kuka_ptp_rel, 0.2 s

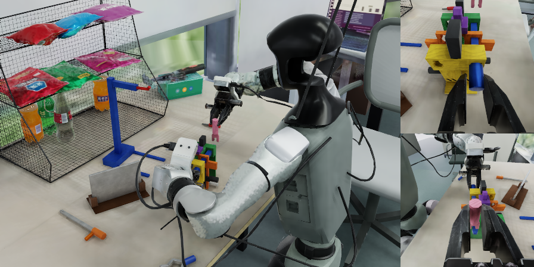R joints -80 -66 89 22 82 -21 80, 272 -73 164, -21 93 -30, 98 21 -2, 14. L joints -32 73 -35 -15 -50 12 -44, 247 69 88, 16 -85 -50, -98 -20 2, 17. Camera -261 819 710, 48 -73 -49, -84 -55 0

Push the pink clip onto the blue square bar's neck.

R: PTP_REL {A1 0.40, A2 0.25, A3 0.18, A4 -0.30, A5 -0.12, A6 -0.23, A7 -1.00}
R: GRIP(0.0)
L: GRIP(0.0)
